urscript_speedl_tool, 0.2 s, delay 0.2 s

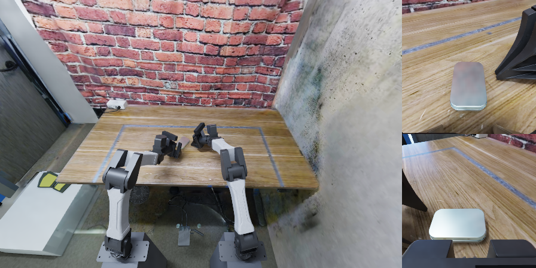R -26 813 703, -81 43 41, 47 4 88, 10. L -135 812 646, 43 49 76, 88 -1 -48, 72. Camera 828, 2 71 70, 100 -4 0

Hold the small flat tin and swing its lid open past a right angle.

speedl(in_tool([0.001, 0.002, 0.005, -0.01, 0.01, -0.01]), a=5) # right
rq_move(220) # right
speedl(in_tool([0.002, 0.000, 0.010, 0.00, 0.01, 0.00]), a=5) # left
rq_move(5) # left
